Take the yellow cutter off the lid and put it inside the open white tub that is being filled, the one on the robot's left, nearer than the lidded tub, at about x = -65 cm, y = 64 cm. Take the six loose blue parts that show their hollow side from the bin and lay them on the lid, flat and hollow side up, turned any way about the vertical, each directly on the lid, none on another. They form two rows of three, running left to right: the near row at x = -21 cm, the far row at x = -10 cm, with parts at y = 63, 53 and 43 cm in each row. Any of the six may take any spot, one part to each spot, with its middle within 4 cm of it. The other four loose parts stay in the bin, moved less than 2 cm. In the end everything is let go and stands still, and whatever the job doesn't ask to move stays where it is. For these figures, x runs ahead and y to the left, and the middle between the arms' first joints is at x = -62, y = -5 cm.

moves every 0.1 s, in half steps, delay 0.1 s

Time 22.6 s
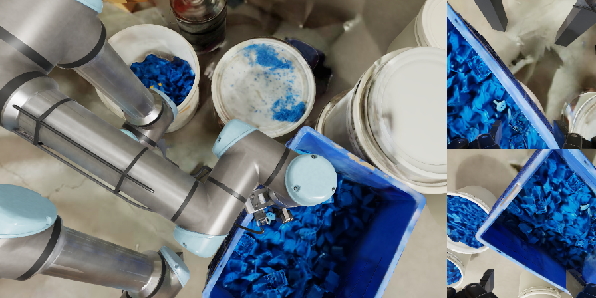C579 R534633163549587506489500599087 L535681244496600495466504594067

L572624260498500502500
L550598314
L543634267
L527606322
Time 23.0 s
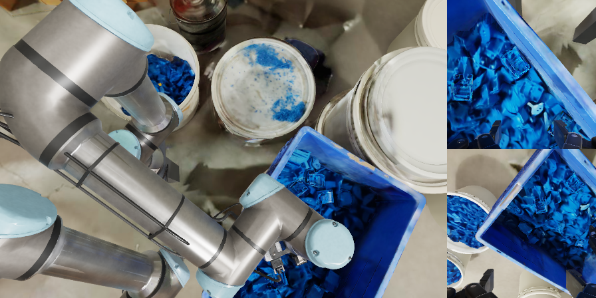C579 R534633163549587506489500599087 L544694219496600494466504594067

L516632293
L502640293
L494626316
L492596366
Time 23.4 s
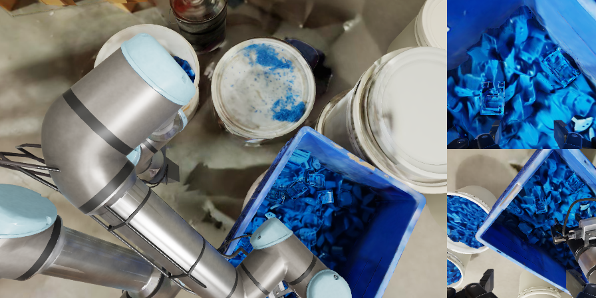C579 R534633163549587506489500599087 L545710195495600494466504594067

L493560417
L495534455
L498516478
L499508488
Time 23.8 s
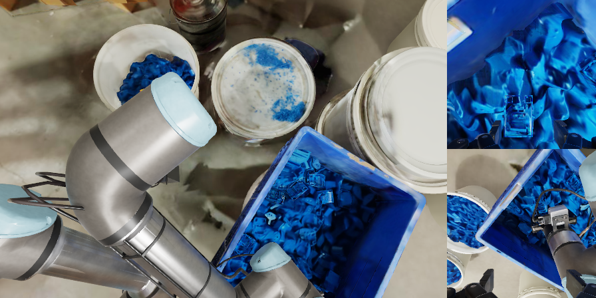C579 R534633163549587506489500599087 L545717185495600494466504594067

L501504494
L500502496
hold
hold
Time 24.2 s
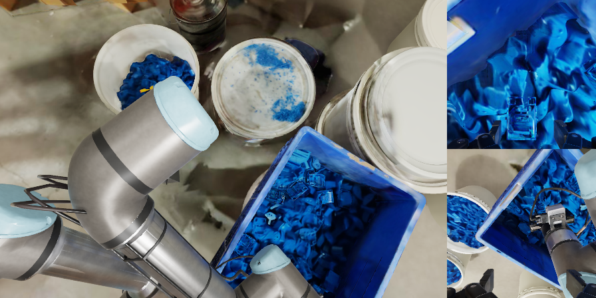C579 R534633163549587506489500599087 L545718184495600494466504594067

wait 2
L502510498498502500500
L505522494
L505528492496504498500
L505536494
L505542494
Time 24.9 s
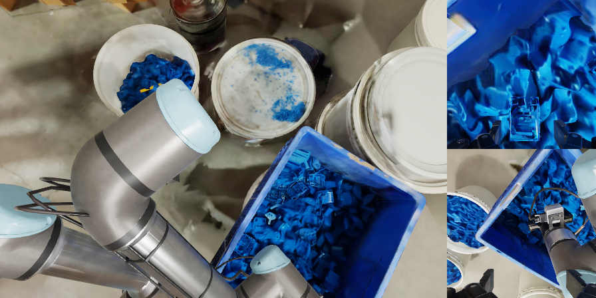C579 R534633163549587506489500599087 L545720183496600492467506594067

L505538494
L502540496
L500540496
L498538498
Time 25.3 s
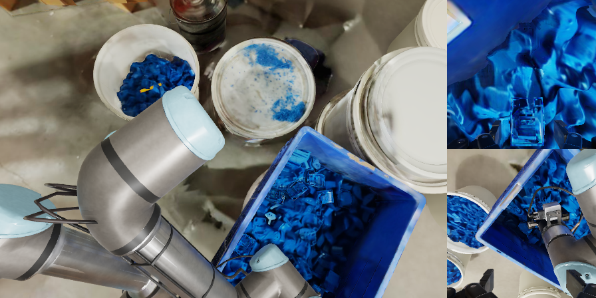C579 R534633163549587506489500599087 L546724182496600492468507595067

L498534500
L498526500
L498520500
L498514500500500498460
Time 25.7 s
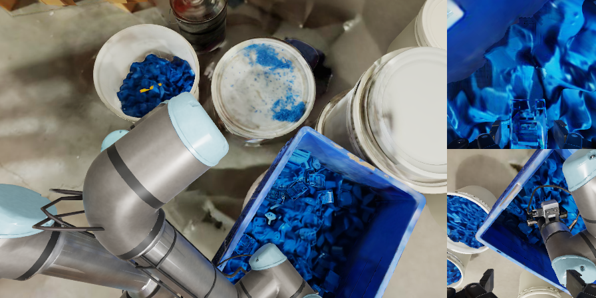C579 R534633163549587506489500599087 L546728182496600492468507595067

L498508500500500498460
L498506502500500498460
L498504502
L498502502500500500460
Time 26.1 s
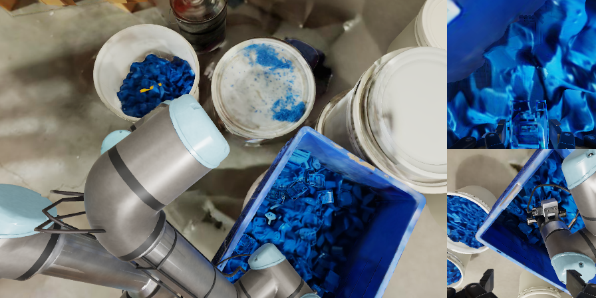C579 R534633163549587506489500599087 L546729182497600492468507595047

L498502502500500500460
L498502502500500500460
L498502502500500500460
hold
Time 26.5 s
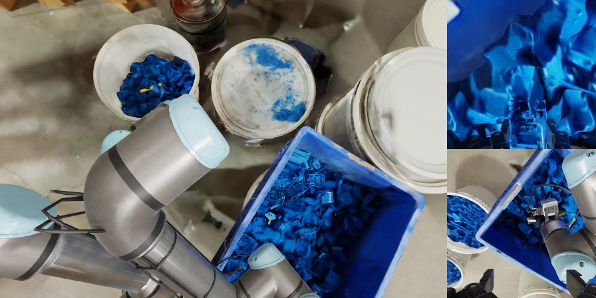C579 R534633163549587506489500599087 L546729182497600491468507594047

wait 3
L499480506
L499458508
L503414528502498502490
L509374545502494502490
L514356576502486502490
L515350602504482504490
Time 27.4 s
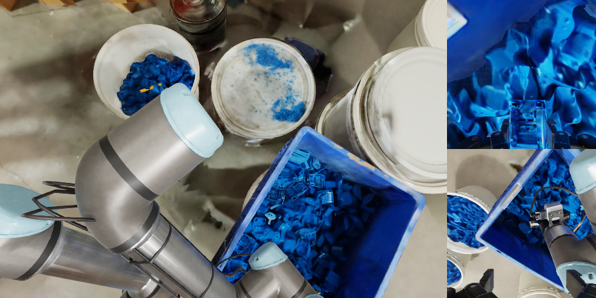C579 R534633163549587506489500599087 L546718186497600492467506594047

L513384588502484502490
L513394604504480504490
L515400618504480504490
L517396639504476504490
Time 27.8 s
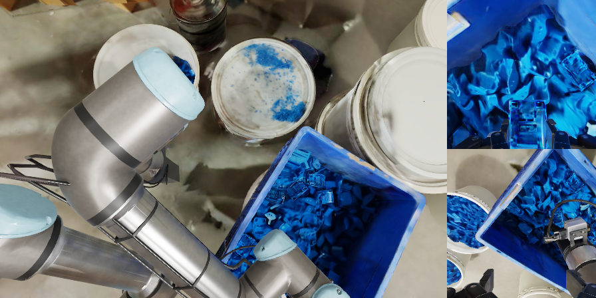C579 R534633163549587506489500599087 L548704197496600494460504591047

L518390653504474504490
L513414620504480502490
L511414626504478502490
L510412630504478502490
